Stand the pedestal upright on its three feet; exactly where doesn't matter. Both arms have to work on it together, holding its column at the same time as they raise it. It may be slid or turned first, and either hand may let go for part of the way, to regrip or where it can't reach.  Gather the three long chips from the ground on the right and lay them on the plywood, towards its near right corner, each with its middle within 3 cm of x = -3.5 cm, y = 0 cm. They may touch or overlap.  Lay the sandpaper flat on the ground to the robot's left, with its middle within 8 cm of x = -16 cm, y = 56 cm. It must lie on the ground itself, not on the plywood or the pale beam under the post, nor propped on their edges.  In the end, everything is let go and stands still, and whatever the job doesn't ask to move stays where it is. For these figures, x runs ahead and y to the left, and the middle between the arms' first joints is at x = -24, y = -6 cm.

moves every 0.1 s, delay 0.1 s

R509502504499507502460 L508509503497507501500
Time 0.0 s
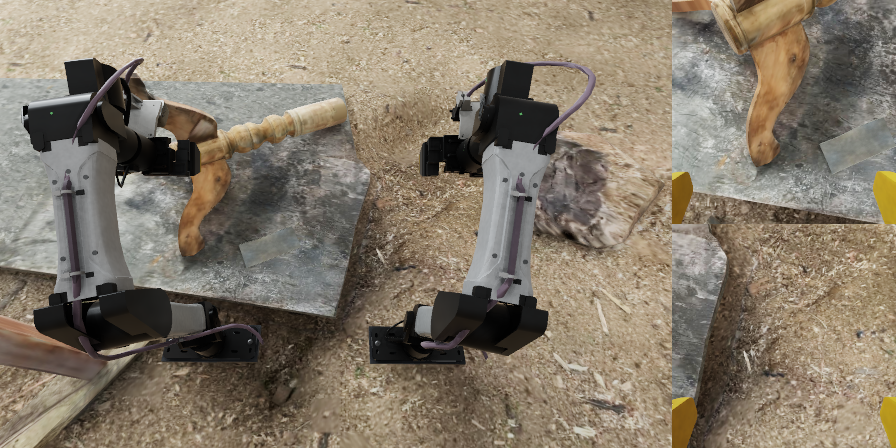C561 R554638352501589546600500499094 L417637352499589546600501502094

R518504507498514505460 L517519507494514503500
R533508512496525508473 L529533509490524505500
R543507515496533510491 L536540510488531508500
R551507514497540511500 L542546506486537510500
R556507511498544512500 L544548503486541511500
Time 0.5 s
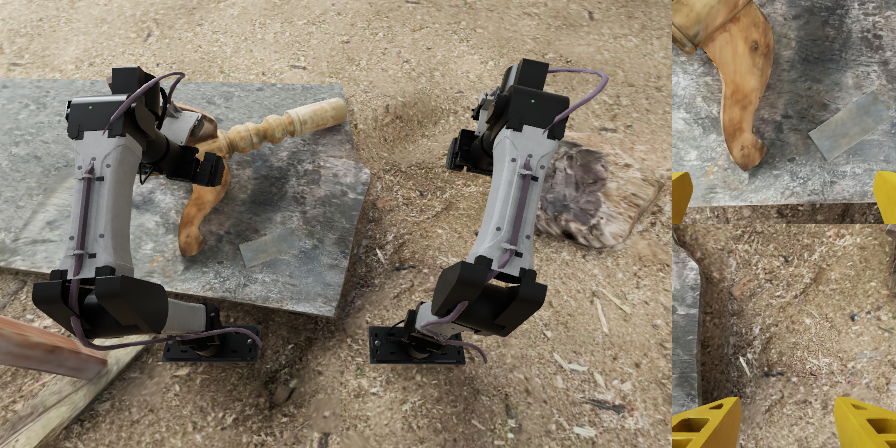C561 R564642356504592539597506475047 L428649354506594534597502477094

R560509507498547512500 L544552496486543511500
R563511504498548512500 L544553492487544511500
R564514499498548511500 L541554487488543510500
R565515495499549511500 L537554485488541510500
R565517490499549510500 L528553484490535509500
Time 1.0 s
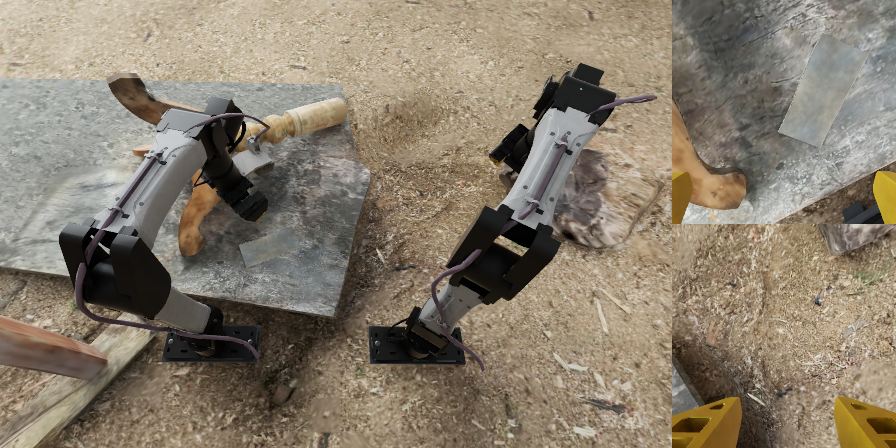C561 R589650358509596528564516425047 L448671351506599510569503428094

R565518486499549510500 L521551485492529507500
R564520481499549509500 L512545488495521505500
R564522477499549509500 L506541490497515504500
R563524471499550508500 L502533493498509503500
R562525467499550508500 L499528494498505502500
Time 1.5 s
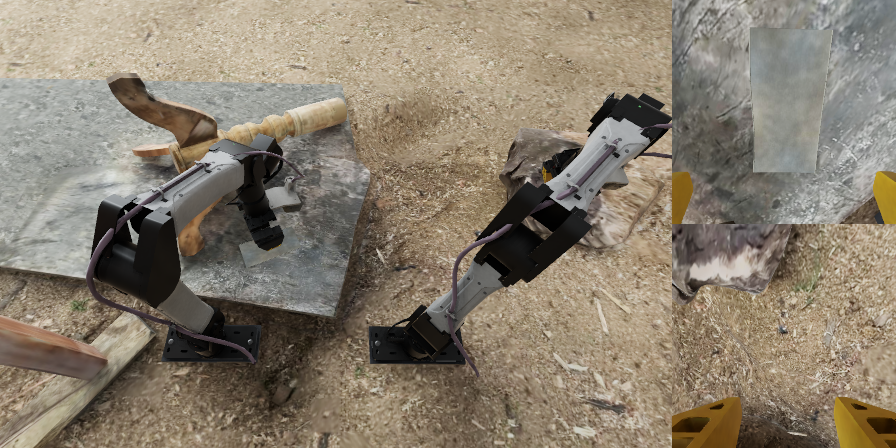C561 R615661351509598517505516401047 L455691346501600500544500410094

R560527461499550507500 L499517497499503501500
R558528458498549507500 L499509498499503501500
R555530453498549506500 L500503499
R553533451498550506500 L501502500
R548536447498550506500 L501502500
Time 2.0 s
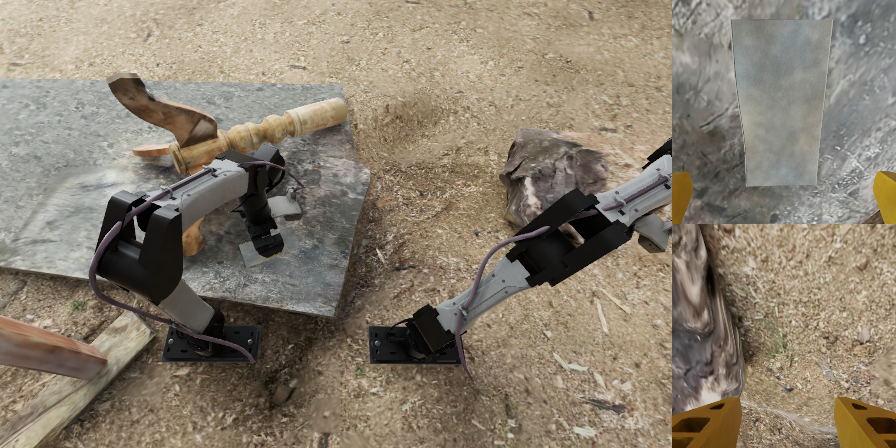C561 R639674334505600508444510418047 L455696345500600499542499409094

R547539446498550506500 L501502500
R543541449497547505500 L501502500
R540543453497545504500 L500502500
R534542461497541502500 L500502500
R531541467498537501500
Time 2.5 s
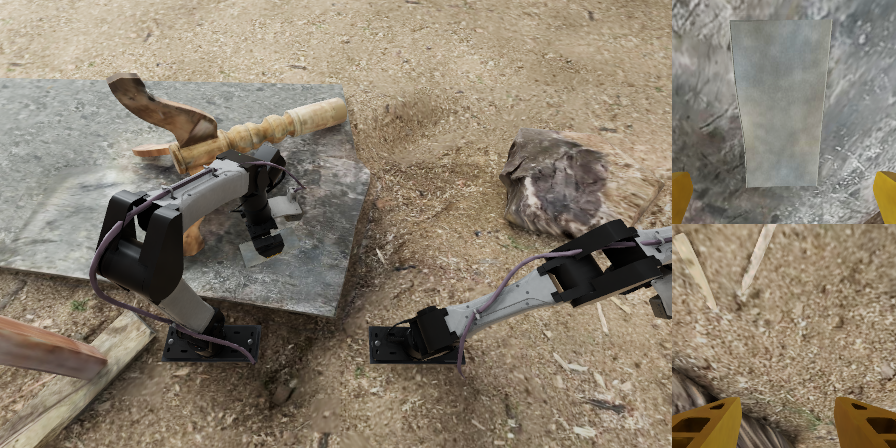C561 R655692313497600503407498464047 L455696345500600499541499409094

R526537475498531500500
R523535481498527499500
R519529487498522499500
R516525490499518499500
R513515492499513498500
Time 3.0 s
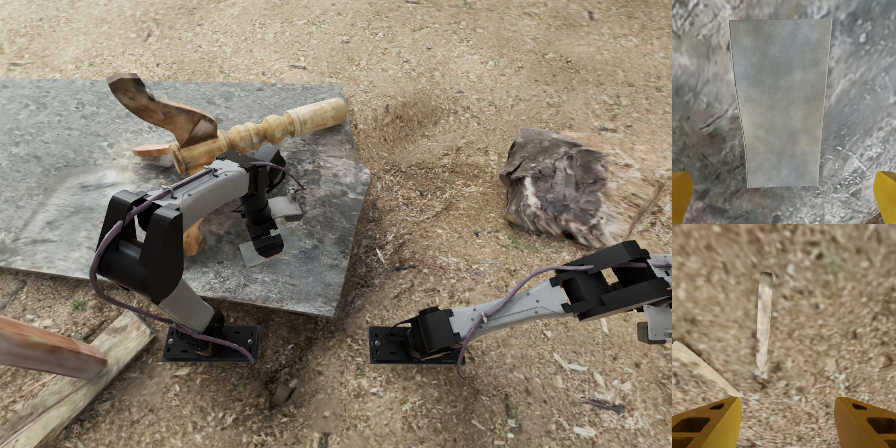C561 R663709306495600502400495499047 L455697345500600499541499409094

R510507493499508498500
R508502494499505498500
R508501495499504498500
R507501495499503498500
R507502495499503498500
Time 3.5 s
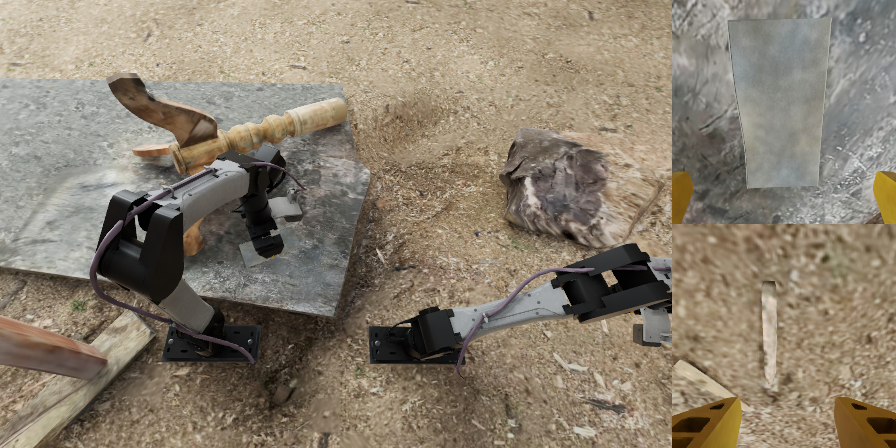C561 R664710305495600502400495504047 L455697345499600499540499409094

R506502495499503499500
R506502495499503499500
R507502495499502498500
R507503495
R505503494
R505503494
R505503495
R505503495
R505503494
R504512494 L500509500
R504521494 L500519500
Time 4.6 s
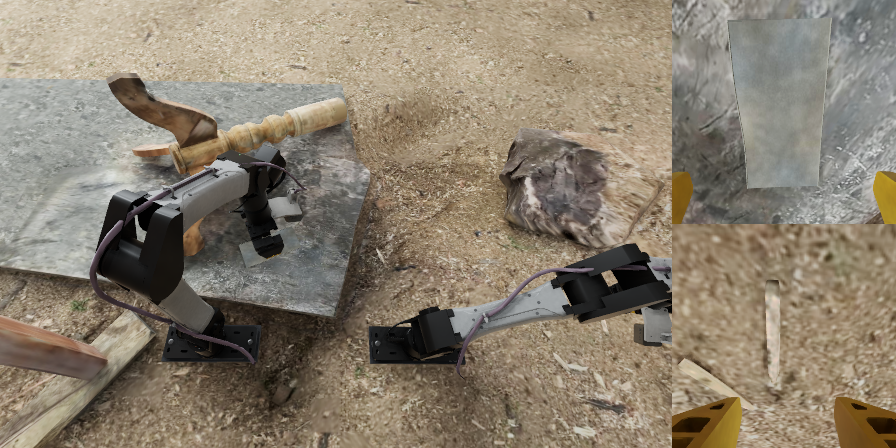C561 R665710305498600503400498505047 L455697345500600500540500409094

R499527494 L499524499499499500500
R497527493498502502500 L499524497
R498526493498502502500 L499521498
R499526493 L499520498
R497528493498502502500 L499518498499498500500
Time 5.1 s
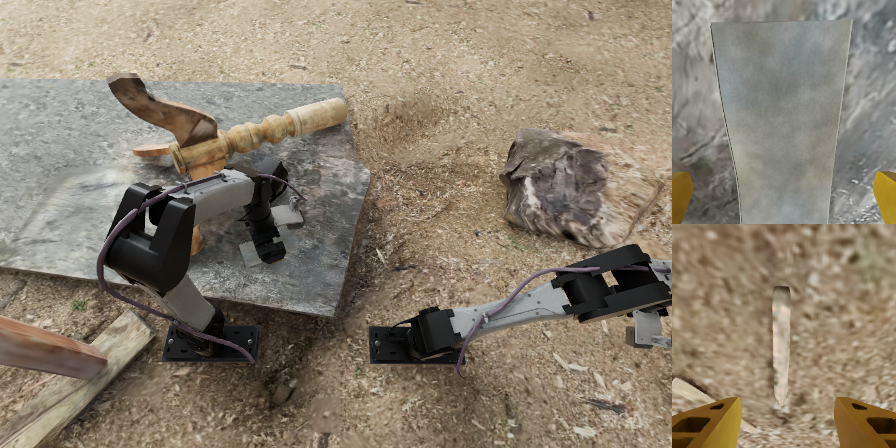C561 R666717305499600503400499505047 L455707345500600500540500408094

R496529492498502503500 L499517498
R494526492498502503500 L499514498
R494524492498502504500 L499513498498498501500
R494521492498502504500 L498511496497498501500
R495520492498502504500 L498510496496498501500
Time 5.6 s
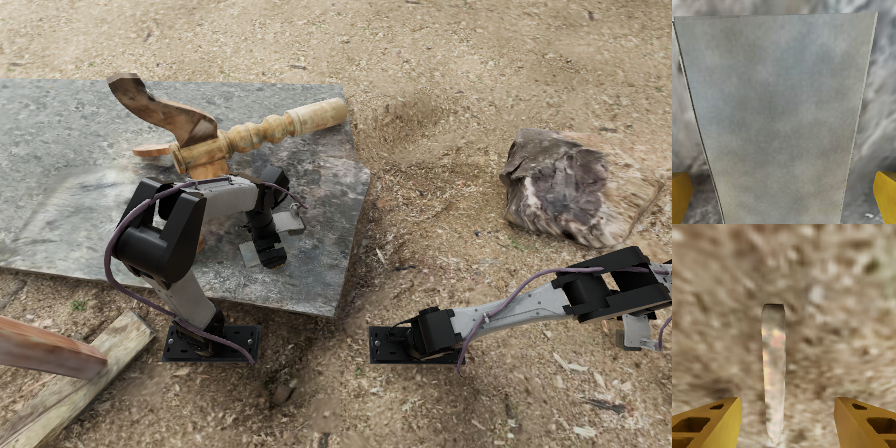C561 R664724305497600503400497505047 L455713345499600499540499408094

R496516492498502503500 L498510496496498501500
R496515493498502503500 L498510496496498501500
R496515493498502503500 L498510496496498501500
R496515492498502503500 L498510496496498501500
R496515492498502503500 L498510496496498501500
R496515493498502503500 L498510496496498501500
R496515493498502503500 L498510496496498501500
R497515492498502503500 L498510496496498501500
R497515492498502503500 L498510496496498501500
R497515493498502503500 L498510496496498500500
R497515492498502503500 L498510496496497500500
R497515492498502503500 L498510496496498500500
R497515493498502503500 L499510496496498500500
R497516495498502503495 L499510496496498500495
R498517497498502503495 L499510497496498500495
R498516497498502503490 L499510497495498500490
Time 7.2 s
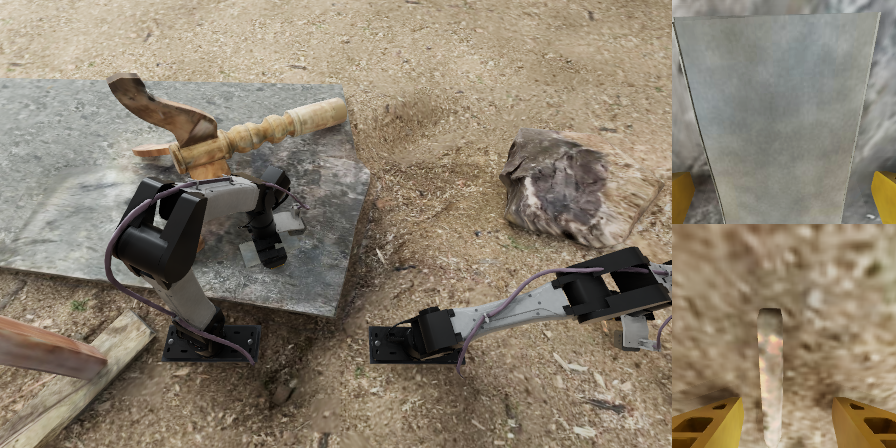C561 R664725305497600502400497505043 L455713345498600499540500408091

R498516497498502503490 L499510496496498500490
R497516497498502503490 L499510496496498500490
R496516496499502503490 L499510495496498500490
R496516497499502503490 L498510494495498500490
R495516497499502504490 L498510494495498501490
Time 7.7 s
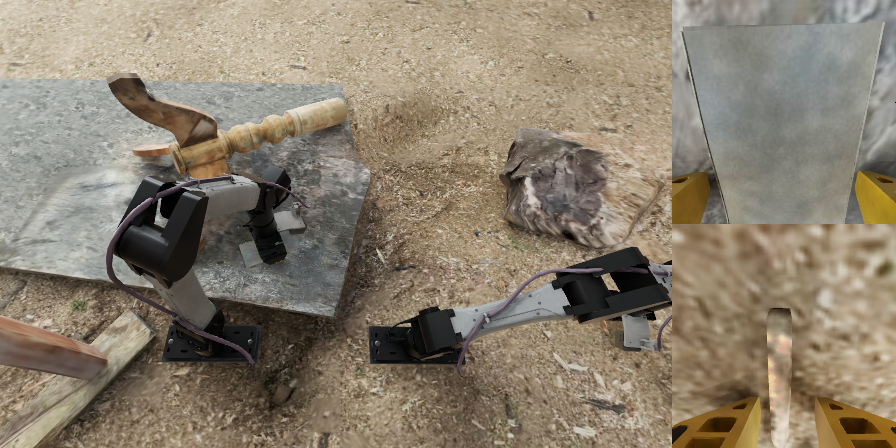C561 R665725305498600502400498505025 L455713346499600500540500408074

R494516497499502504490 L498510494495498501490
R494516497499501504490 L497510494495498501490
R494516497499501504492 L497510494495498501495
R494516497499501504494 L497510493496498501495
R494516497499501504495 L497510493496498500495
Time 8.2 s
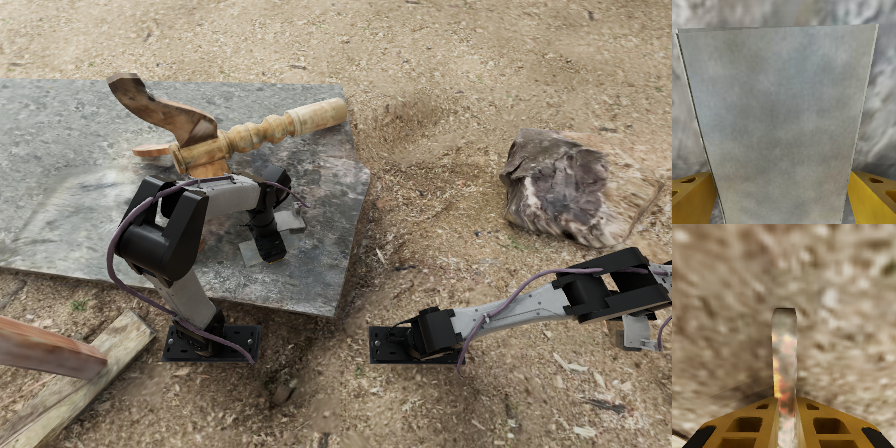C561 R666725305498600502400498505006 L456713346499600500540500408067

R494516497499501504495 L497510493495498501505
R494515497499501504500 L497510493495498501500
R494515497499501504500 L497510493496498501500
R500500499500501500505 L500497500501499499500
R505485502501500496500 L502484507506500497500
R499465503501497496500 L502463507505499497500
R492446504501495495500 L502443506504499498500
R476427511501489493500 L498423511505496497500
R468412517502484490500 L495413517507492496500
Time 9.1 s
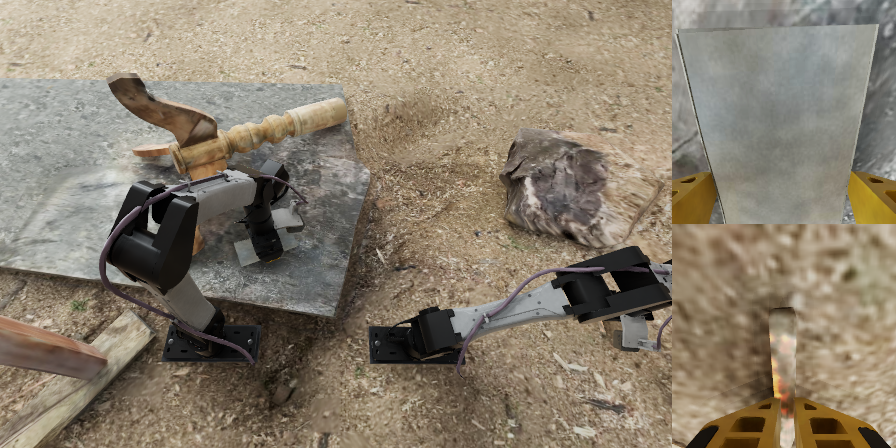C561 R660720304495600502400495503005 L455701344497600496540498408067

R454417526502477489500 L476417514507481496500
R443431531502473491500 L459426512508470496500
R433452532501471494500 L443447507508460496500
R431465531501470494500 L437463505509455496500
R430472531501470495500 L433478501508453496500
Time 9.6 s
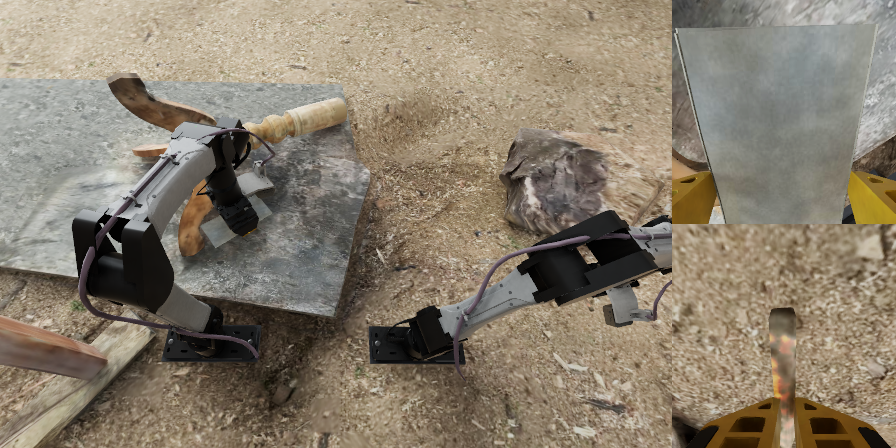C561 R637699314498600502403498476005 L439679346499600499567500425067

R429474531501470495500 L432485498508453497500
R430477531501470495500 L432491494507453497500
R429481530501471495500 L432495489506453497500
R429483528502471495500 L431499484505453497500
R428485525502472495500 L431500481505453497500
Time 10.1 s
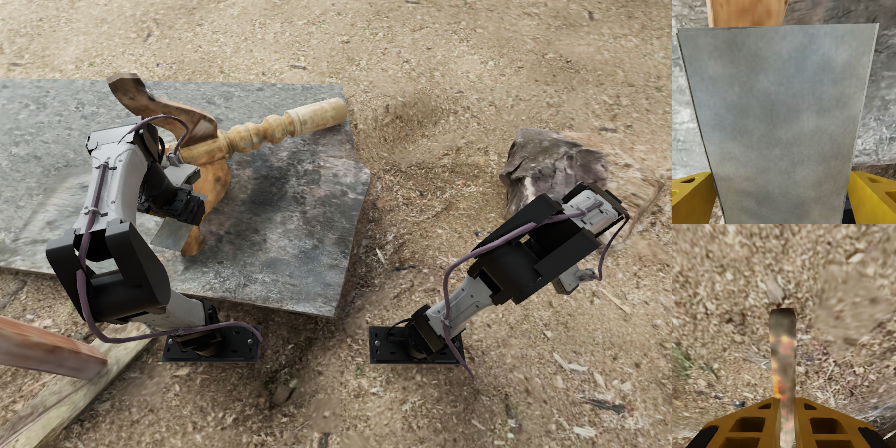C561 R603694327496600500421496439005 L408676344499600504598502481067

R427486523502472495500 L430503477504453497500
R426487520502473496500 L429505474502454496500
R425488517502474496500 L429504471502456496500
R424488513502475497500 L427500471503457498500
R424488510502475497500 L427498469503459500500
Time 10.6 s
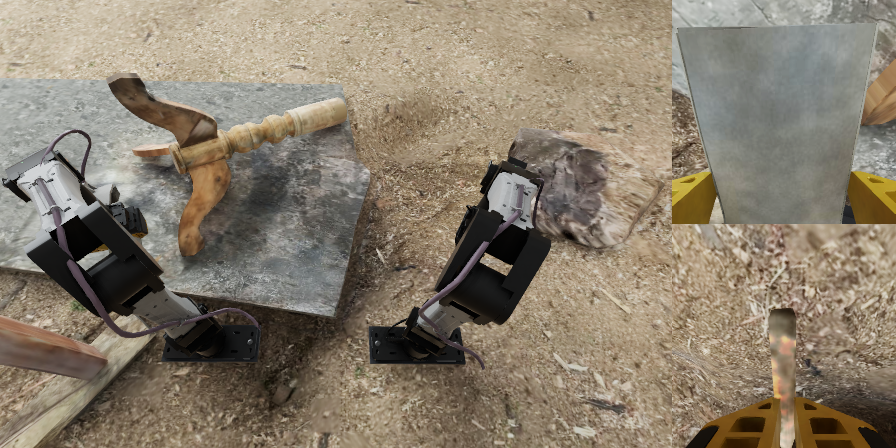C561 R566692338497600498459497409005 L375681330500600502587499549067

R424489508502476498500 L427498467502459500500
R423490505503477498500 L427502465501459500500
R423490503503477499500 L427504463500459500500
R423489500504477499500 L432516462499461500500
R422487500504477500500 L435526463499462501500
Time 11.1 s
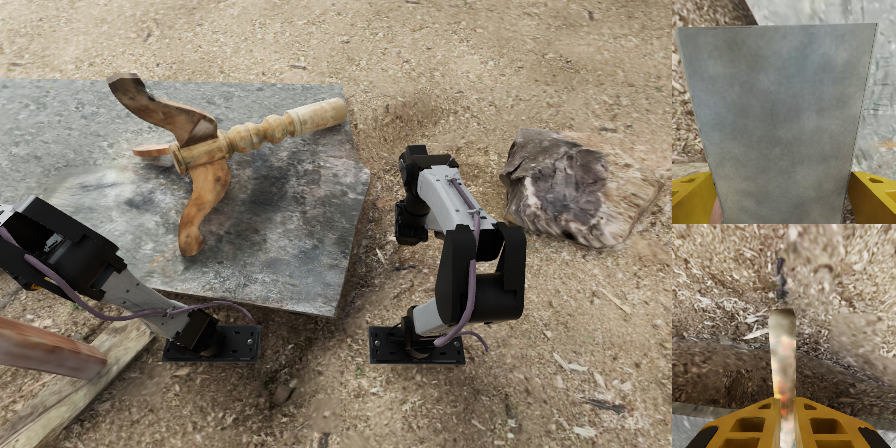C561 R535691340499600496497496400005 L347685317501600501555498584067

R421487503505476500500 L449539469499467500500
R420488503505476501500 L457547474499472501500
R420493501505476501500 L473548482499480501500
R419496501504475502500 L482548487499485501500
R423503502504476502500 L494544490499490499500
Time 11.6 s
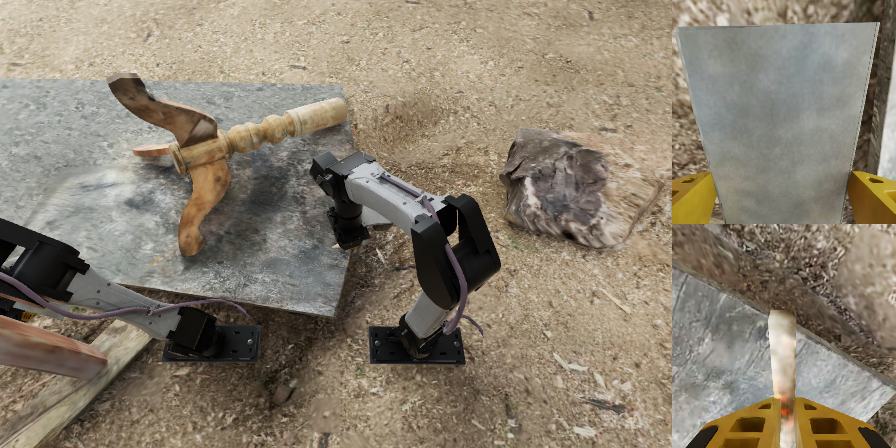C561 R501691337502600495537495407005 L329705307500600501523499597067

R426508503505476503500 L500543491499492498500
R438516503505479504500 L502536491499494498500
R447522503504481504500 L502529491499495498500
R463524504504485503500 L501516492499495499500
R472525505504488503500 L500508492499496499500
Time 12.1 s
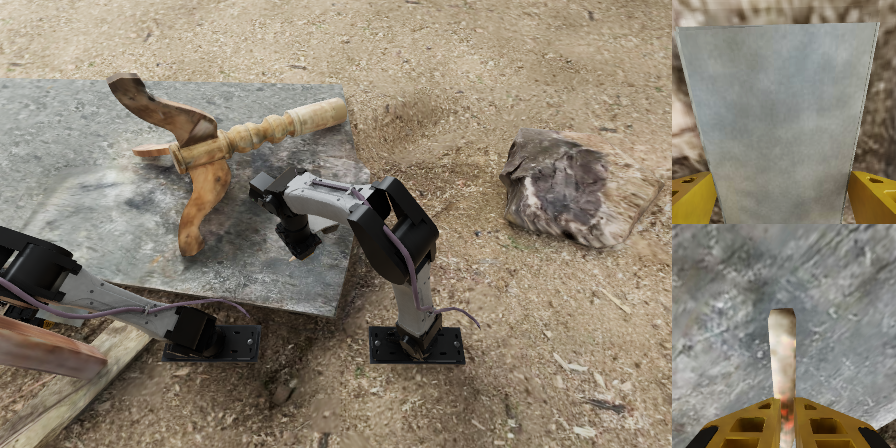C561 R475702335503600496562494422005 L328720307501600500518499598067

R481520505504491503500 L500504492499496499500
R487517503503493502500 L500503492499497499500
R493509501502495501500 L500503492499497499500
R497503500502496500500 L500503493499497499500
R498498500502497501500 L500503492499496499500
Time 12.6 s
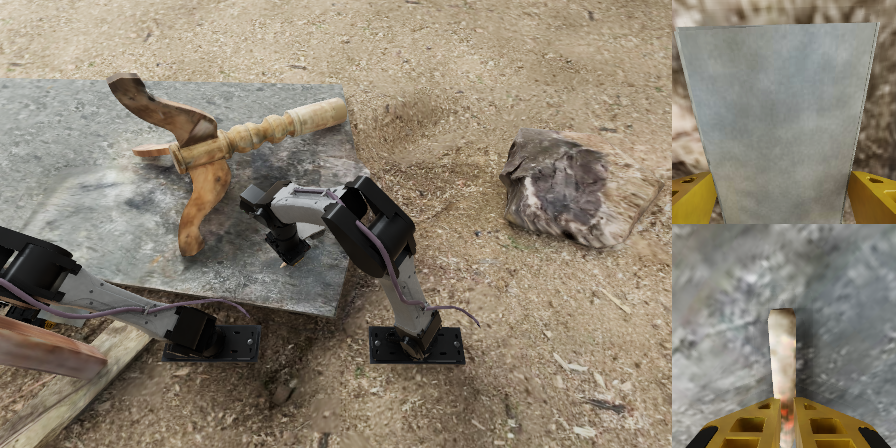C561 R469712336502600497568496427005 L328721307501600500518499598067

R498496501502497501500 L500503492499496499500
R498496501502498501500 L500503492499497499500
R498496501502498501500 L500503493499497499500
R498496501502498501500 L500503492499497499500
R498496501502498501500 L500503492499496499500
R498496501502498501500 L500503492499496499500
R498496501502498501500 L500504492499497499500
R498496501502498501500 L500503493499497499500
R498496501502498501500 L500503492499497499500
R498496501 L500503492499496499500
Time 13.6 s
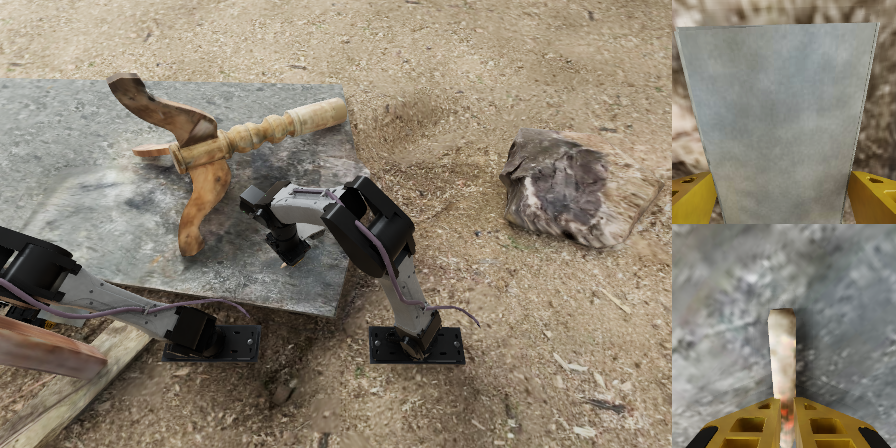C561 R469712336502600497569497428005 L328721307501600500518499598067

R499496501 L500503493499497499500
R499496501 L500503492499497499500
R499496501 L500503492499497499500
R499495501502500501540 L500505493499497499518
R499493501502500501540 L500507492499497499518
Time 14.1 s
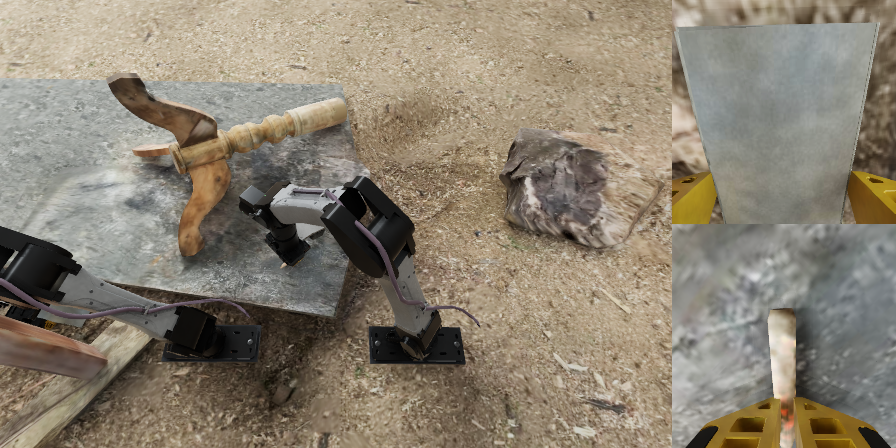C561 R469712336502600497570497428014 L328721306501600500518500598070

R502479501501501501523 L499493495500497500511
R505464501 L500479500502499500500
R515444502503505503500 L501456502502500502500
R519429506506508506500 L498433504503502506500
R538432507507514507500 L492409509504505513500
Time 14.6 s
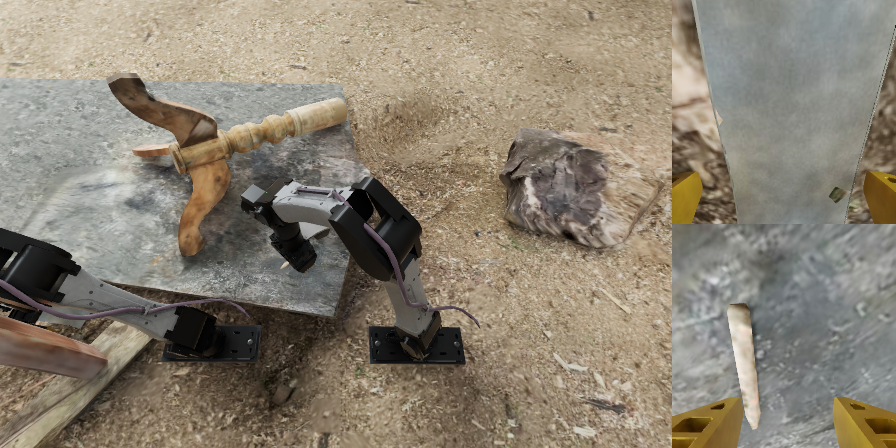C561 R475702333506600495569493428045 L333717303508600497517502599084

R556444507507519506500 L491396514505508517500
R574464502505522503500 L498396521505512516500
R581479497503522501500 L505403525504515515500
R583490495502522501500 L511411533503520515500
R583495493502521501500 L516415538502523515500
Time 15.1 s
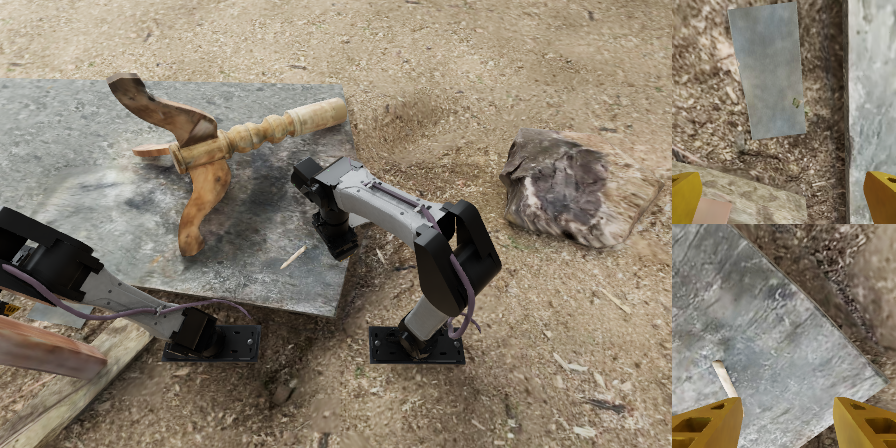C561 R500687334500600501550501413045 L335684310496600499530502595084

R583499491502519500500 L521420545502527516500
R582502489502517500500 L525425548501530517500
R581504487502515499500 L531432549500532518500
R581504485502514499500 L536436550500533519500
R580505483502512498500 L541440548500533520500
